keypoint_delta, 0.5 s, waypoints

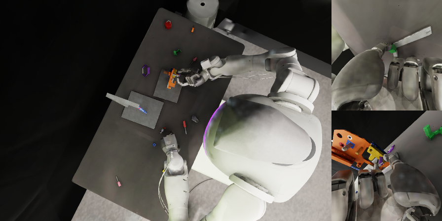R 74 1008 298, -96 -18 22, 21 8 97, 27, tips -52 -69 199, -49 -102 198, -29 -70 100, -9 -76 95, 8 -85 85. L 46 1078 -62, 11 99 8, -61 0 80, 11, tips -42 87 190, -41 105 190, -23 78 97, -4 79 90, 17 85 83. Camera 1089, 0 100 9, 100 0 0

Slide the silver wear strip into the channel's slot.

R500500500498500497501501505t500500500i500500500 L501466500505501491491501509m500500500
